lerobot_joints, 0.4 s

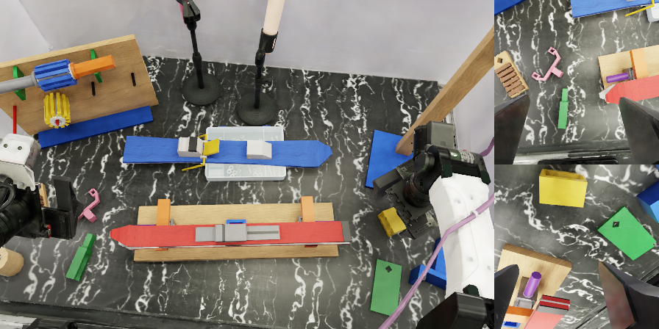R joints -6 99 84 -68 10 51, 324 -338 132, 10 -19 -98, -84 -54 2, 82. L joints 1 52 71 -60 4 4, 232 299 286, 76 -6 -65, -8 -100 -1, 91. Camera 57 -41 893, 41 3 -91, 10 -100 1
{"right_j1.pos": -5.9, "right_j2.pos": 99.3, "right_j3.pos": 84.0, "right_j4.pos": -67.6, "right_j5.pos": 10.4, "right_j6.pos": 50.9, "right_grip.pos": 89, "left_j1.pos": 1.2, "left_j2.pos": 52.4, "left_j3.pos": 71.2, "left_j4.pos": -59.5, "left_j5.pos": 3.7, "left_j6.pos": 3.9, "left_grip.pos": 100}

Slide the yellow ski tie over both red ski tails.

{"right_j1.pos": -8.4, "right_j2.pos": 100.4, "right_j3.pos": 78.8, "right_j4.pos": -60.2, "right_j5.pos": 12.1, "right_j6.pos": 54.8, "right_grip.pos": 90, "left_j1.pos": 1.2, "left_j2.pos": 52.4, "left_j3.pos": 71.2, "left_j4.pos": -59.5, "left_j5.pos": 3.7, "left_j6.pos": 3.9, "left_grip.pos": 100}
